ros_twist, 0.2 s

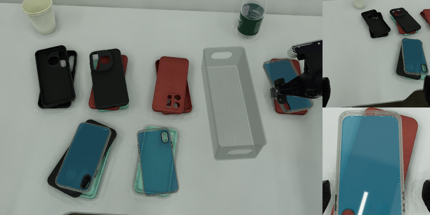R 480 -307 31, 45 13 -88, 28 -96 1, 100. L 97 299 230, 83 -7 -55, -7 -100 2, 100. Camera 20 -28 691, 50 4 -86, 8 -100 0

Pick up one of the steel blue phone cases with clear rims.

right_twist: {linear: {x: -0.002, y: 0.001, z: 0.000}, angular: {x: 0.00, y: 0.00, z: 0.00}}
right_gripper: {position: 0.100}
left_twist: {linear: {x: 0.000, y: 0.000, z: 0.000}, angular: {x: 0.00, y: 0.00, z: 0.00}}
left_gripper: {position: 0.100}
